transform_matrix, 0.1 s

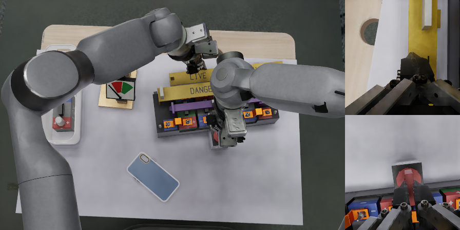R 367 -79 103, -14 -2 -99, -16 99 0, 9. L 572 -34 49, 6 -41 -91, -99 -16 0, 0. Camera 108 43 1230, 26 1 -97, 4 -100 0
right matrix: -0.977 -0.164 -0.139 0.367 -0.162 0.986 -0.025 -0.079 0.141 -0.002 -0.990 0.103; gripper: 0.009
left matrix: 0.144 -0.988 0.062 0.572 -0.898 -0.157 -0.411 -0.034 0.415 0.004 -0.910 0.049; gripper: 0.000

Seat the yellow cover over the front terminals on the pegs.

right matrix: -0.977 -0.163 -0.135 0.368 -0.162 0.987 -0.023 -0.078 0.137 0.000 -0.991 0.119; gripper: 0.000
left matrix: 0.139 -0.988 0.060 0.571 -0.899 -0.151 -0.411 -0.043 0.415 0.003 -0.910 0.067; gripper: 0.013
